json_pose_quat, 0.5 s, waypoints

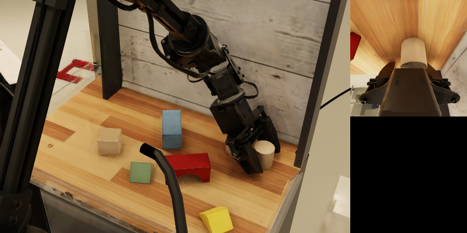R 344 -120 17, -6 -58 -81, 99 -10 0, 42. Camera -124 -241 456, 69 38 -62, 49 -87 0
{"arm": {"position": [0.344, -0.120, 0.017], "rotation": [0.204, 0.707, 0.638, -0.226], "gripper": 0.042}}

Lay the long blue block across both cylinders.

{"arm": {"position": [0.330, -0.100, 0.057], "rotation": [0.143, 0.775, 0.583, -0.197], "gripper": 0.051}}
